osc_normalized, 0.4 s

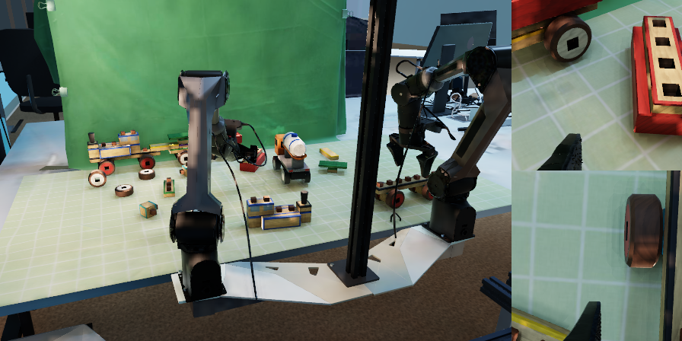R 183 -340 96, 4 -25 -97, -99 -12 -1, 89. L 478 78 82, 77 -48 -42, -54 -84 -3, 96. Camera -689 424 499, 88 -31 -36, -33 -94 0

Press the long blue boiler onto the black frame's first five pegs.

[0.182, 0.192, 0.062, 0.029, 0.033, 0.466, -0.79, 0.000, 0.000, 0.000, 0.000, 0.000, 0.000, -0.94]
